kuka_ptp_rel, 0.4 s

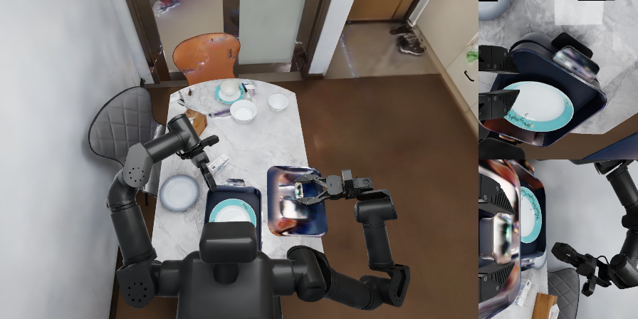R joints 27 -57 -44 -119 -49 23 89, 325 -276 287, 6 94 -35, 100 -7 -1, 70. L joints -122 18 -128 -76 89 68 -71, 388 66 211, -53 -32 -79, -67 -42 62, 25. Camera -93 -18 1285, 50 -3 -87, -3 -100 2

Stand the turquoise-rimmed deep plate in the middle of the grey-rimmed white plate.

R: PTP_REL {A1 0.21, A2 -0.03, A3 -0.15, A4 -0.05, A5 -0.08, A6 0.02, A7 -0.06}
R: GRIP(28.6)
L: PTP_REL {A1 1.52, A2 0.73, A3 1.19, A4 -1.84, A5 3.67, A6 0.33, A7 5.74}
L: GRIP(23.9)
